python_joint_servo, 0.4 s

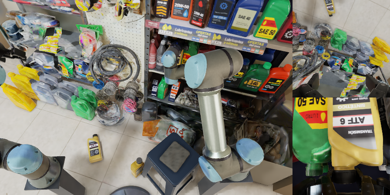R joints 107 -50 98 -207 -129 17, 738 -280 819, 88 -37 -30, 40 91 5, 43. L joints 72 -127 113 -104 -83 -16, 372 532 1026, 49 -2 -87, -1 100 -3, 87. Camera -293 -24 1635, 59 -2 -81, -3 -100 0
right.servo_j([1.872, -0.870, 1.718, -3.610, -2.245, 0.303])
right.gripper.move(0.043)
left.servo_j([1.262, -2.225, 1.965, -1.819, -1.448, -0.275])
left.gripper.move(0.087)

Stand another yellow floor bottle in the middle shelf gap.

right.servo_j([1.873, -0.858, 1.718, -3.621, -2.246, 0.304])
right.gripper.move(0.011)
left.gripper.move(0.088)
